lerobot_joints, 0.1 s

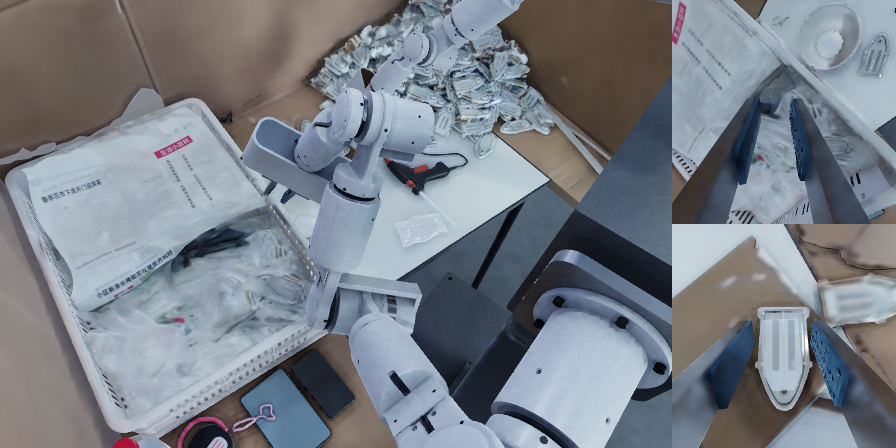R joints -14 90 115 44 17 13 -75, 609 -109 30, 36 41 -84, 76 -65 1, 41. L joints -131 -114 139 -105 6 133 20, 483 169 263, 45 0 -89, -83 -36 -42, 22. Camera 83 498 985, 34 -41 -85, -77 -64 0
{"right_j1.pos": -14.0, "right_j2.pos": 90.1, "right_j3.pos": 114.8, "right_j4.pos": 44.4, "right_j5.pos": 16.5, "right_j6.pos": 12.8, "right_j7.pos": -75.1, "right_grip.pos": 44, "left_j1.pos": -131.0, "left_j2.pos": -114.1, "left_j3.pos": 138.9, "left_j4.pos": -105.5, "left_j5.pos": 5.9, "left_j6.pos": 132.8, "left_j7.pos": 19.9, "left_grip.pos": 23}

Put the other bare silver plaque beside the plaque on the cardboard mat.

{"right_j1.pos": -11.8, "right_j2.pos": 90.0, "right_j3.pos": 114.4, "right_j4.pos": 46.4, "right_j5.pos": 16.6, "right_j6.pos": 12.7, "right_j7.pos": -74.3, "right_grip.pos": 49, "left_j1.pos": -134.5, "left_j2.pos": -110.5, "left_j3.pos": 136.4, "left_j4.pos": -106.8, "left_j5.pos": -1.3, "left_j6.pos": 136.0, "left_j7.pos": 14.8, "left_grip.pos": 67}
